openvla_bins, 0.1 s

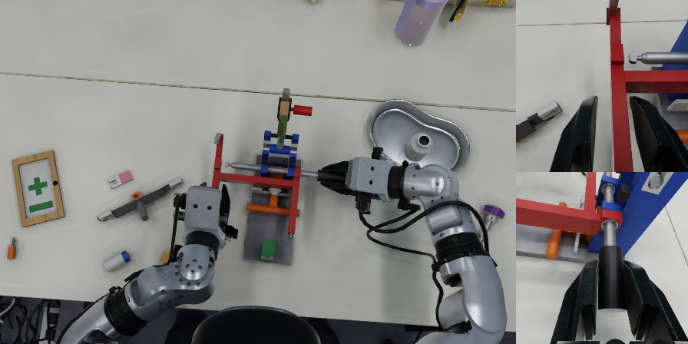R 110 7 886, -86 -8 50, 12 -99 6, 18. L -70 27 888, 10 -71 70, 99 11 -2, 27. Camera 925, 0 -29 -96

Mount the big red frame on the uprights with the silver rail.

127 128 128 128 128 128 49 128 128 128 128 128 128 84
